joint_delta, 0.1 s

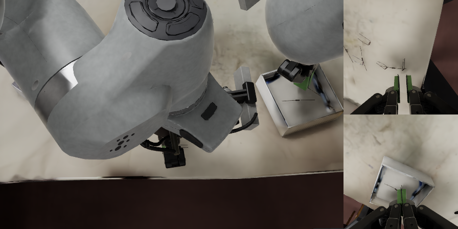R joints 23 -4 -5 -162 -2 149 -24, 304 -199 50, -15 -6 -99, 70 -71 -7, 1. L joints -23 -2 -32 -164 0 162 29, 209 15 44, 1 1 -100, -99 -13 -1, 14. Camera -14 2 689, 38 1 -93, -1 -100 -2

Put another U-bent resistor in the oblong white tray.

R499516498507511500498499 L508545507512562528475501
